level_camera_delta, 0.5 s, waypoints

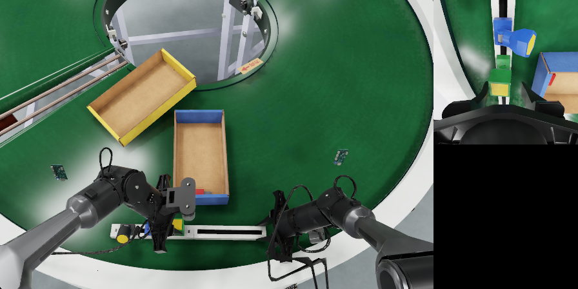R 153 832 218, -55 83 -2, -1 2 100, 30. L -48 767 225, 40 92 -3, -1 4 100, 46. Camera 850, 5 88 48, 100 -5 0

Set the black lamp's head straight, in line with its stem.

R504504502502499497470 L450465495508502498531
